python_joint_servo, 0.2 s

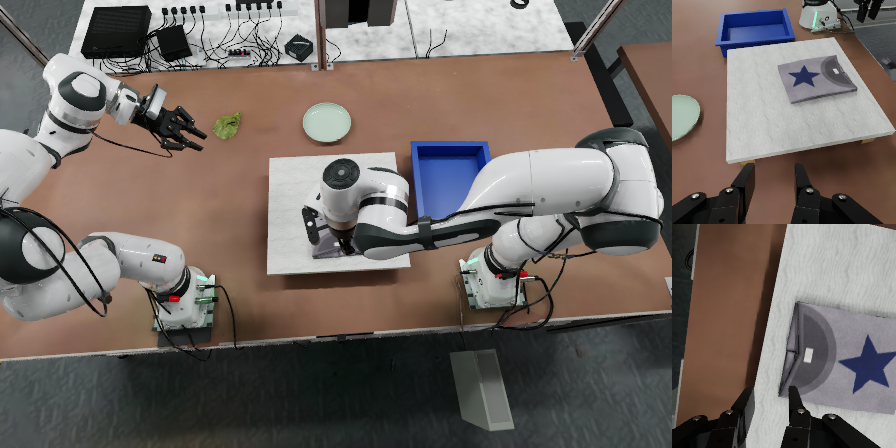R joints 18 -12 65 -122 12 116 -25, 30 -9 285, -1 0 -100, 98 22 -1, 32. L joints -15 -32 18 -145 -36 101 114, 339 383 357, -15 -71 -69, -98 21 0, 36. Camera -286 29 1193, 38 -2 -93, -7 -100 0
right.servo_j([0.310, -0.203, 1.129, -2.133, 0.206, 2.019, -0.437])
right.gripper.move(0.032)
left.servo_j([-0.265, -0.564, 0.323, -2.534, -0.631, 1.765, 1.987])
left.gripper.move(0.036)

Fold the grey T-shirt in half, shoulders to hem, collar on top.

right.servo_j([0.308, -0.210, 1.132, -2.137, 0.210, 2.027, -0.439])
